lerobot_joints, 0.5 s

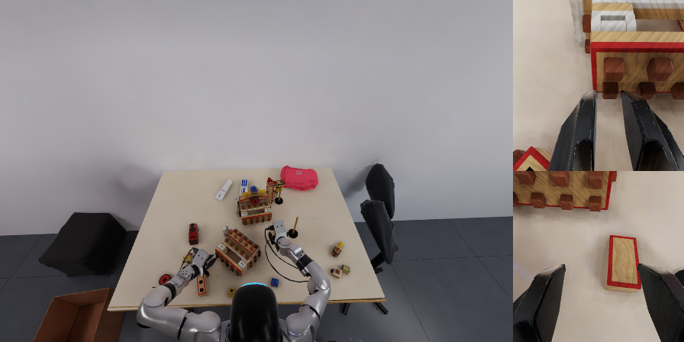R joints -70 -48 53 15 87 34 -25, 427 -98 67, 77 21 -60, 28 -96 1, 53. L joints -66 90 -101 -7 -81 -21 -11, 296 193 55, 69 -53 -49, -61 -80 0, 17. Camera -61 -8 1004, 70 1 -72, 2 -100 1
{"right_j1.pos": -69.7, "right_j2.pos": -47.5, "right_j3.pos": 53.4, "right_j4.pos": 15.3, "right_j5.pos": 86.5, "right_j6.pos": 34.4, "right_j7.pos": -24.8, "right_grip.pos": 65, "left_j1.pos": -65.7, "left_j2.pos": 90.2, "left_j3.pos": -100.6, "left_j4.pos": -6.6, "left_j5.pos": -81.0, "left_j6.pos": -21.2, "left_j7.pos": -10.9, "left_grip.pos": 21}

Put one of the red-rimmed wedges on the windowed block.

{"right_j1.pos": -63.1, "right_j2.pos": -46.2, "right_j3.pos": 52.5, "right_j4.pos": 15.9, "right_j5.pos": 81.7, "right_j6.pos": 23.9, "right_j7.pos": -26.2, "right_grip.pos": 66, "left_j1.pos": -65.7, "left_j2.pos": 90.2, "left_j3.pos": -100.6, "left_j4.pos": -6.6, "left_j5.pos": -81.0, "left_j6.pos": -21.2, "left_j7.pos": -10.9, "left_grip.pos": 21}
